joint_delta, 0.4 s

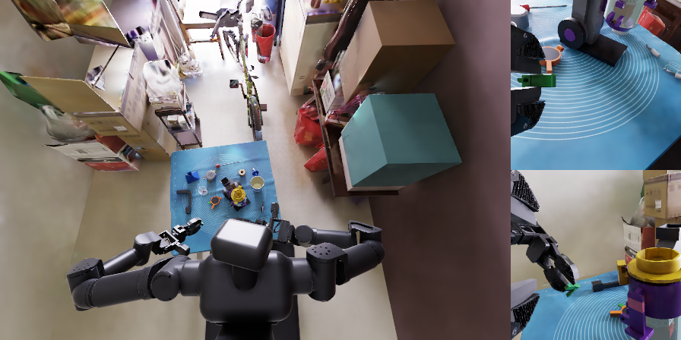R joints -32 -62 90 -137 -124 -8 -4, 204 70 261, 23 92 -33, -16 -29 -94, 62. L joints 67 80 6 -110 -32 -13 11, 223 294 98, 48 -57 -67, -68 24 -69, 15. Camera 74 -34 1341, 35 0 -94, -2 -100 -1

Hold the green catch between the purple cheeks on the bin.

R500500500500500500500501 L423474420506535502518485
